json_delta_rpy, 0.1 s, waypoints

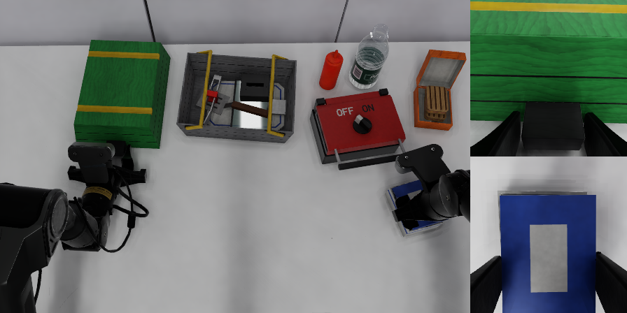R 324 -317 57, 25 -6 -97, 27 -95 13, 67. L 458 261 13, 90 -4 -43, -4 -100 0, 45. Camera 17 24 924, 43 0 -90, 0 -100 0

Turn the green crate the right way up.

{"right": {"position": {"x": 2.2, "y": 1.8, "z": 0.3}, "rotation": {"roll": 0.2, "pitch": -0.3, "yaw": 0.3}, "grip": 0.56}, "left": {"position": {"x": 0.0, "y": 0.0, "z": 0.1}, "rotation": {"roll": -0.3, "pitch": -0.3, "yaw": -0.1}, "grip": 0.19}}
